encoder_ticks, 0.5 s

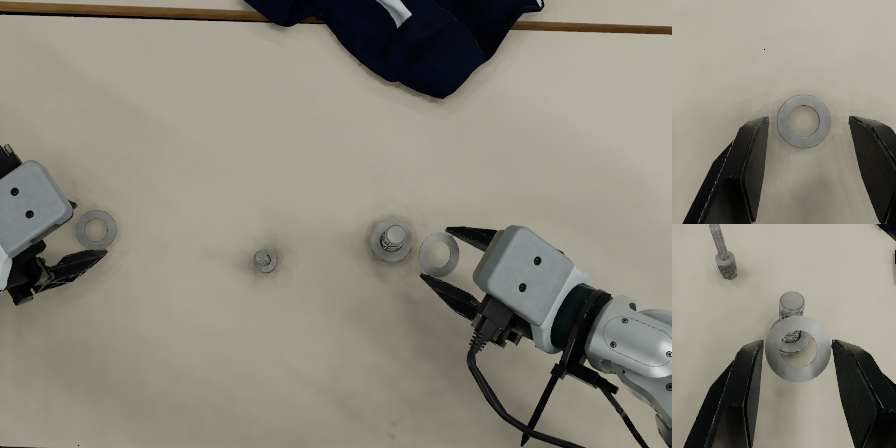R joints -29 -55 18 -22 45 38 29, 291 -77 77, 45 74 -51, 85 -53 -1, 35. L joints -51 67 -35 24 -26 22 -62, 327 230 29, 29 -49 -82, -84 -55 2, 43. Camera 241 10 683, 13 0 -99, -3 -100 0
1718,1419,2253,1794,2560,2482,2375,35,1469,2810,1650,2317,1748,2295,1341,43

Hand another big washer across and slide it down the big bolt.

1679,1458,2285,1807,2549,2502,2352,0,1470,2804,1649,2325,1751,2288,1342,43
